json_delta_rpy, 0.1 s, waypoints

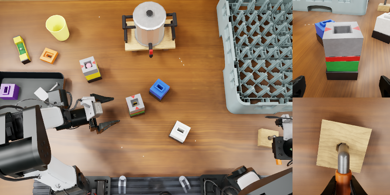R 122 -405 62, 17 1 -99, -1 -100 -1, 15. L 252 143 67, 26 -94 -24, -97 -26 -1, 81. Camera 33 24 898, 30 0 -95, -1 -100 -1

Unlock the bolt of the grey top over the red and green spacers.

{"right": {"position": {"x": -4.2, "y": 6.8, "z": -14.9}, "rotation": {"roll": 0.2, "pitch": -0.2, "yaw": 0.0}, "grip": 0.00}, "left": {"position": {"x": 0.5, "y": 0.0, "z": -0.1}, "rotation": {"roll": -0.6, "pitch": -0.1, "yaw": 0.0}, "grip": 0.88}}
